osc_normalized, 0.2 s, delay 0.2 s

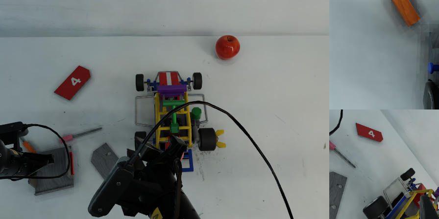R 284 67 259, 84 38 -40, 55 -56 62, 22. L 328 345 46, 25 6 -97, 23 -97 0, 5. Camera 97 23 684, 53 0 -85, -1 -100 0

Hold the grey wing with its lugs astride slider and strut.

[0.000, 0.000, 0.000, 0.000, 0.000, 0.000, 0.58, -0.004, -0.001, 0.089, -0.001, 0.004, 0.001, 1.00]
